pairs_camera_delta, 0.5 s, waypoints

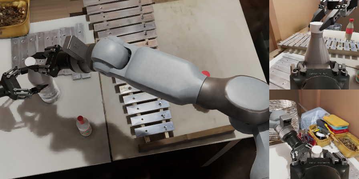R -311 -82 1002, -85 -1 52, 22 -91 35, 31. L -308 -42 1103, 79 -31 53, 53 79 -32, 71. Camera 1153, 0 -37 -93

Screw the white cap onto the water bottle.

R: position x=+1 y=+4 z=+11 rotation rx=-0.2 ry=+2.1 rz=+2.5 grip=-31 | L: position x=+2 y=-1 z=+0 rotation rx=+0.4 ry=-5.4 rz=-14.0 grip=-41
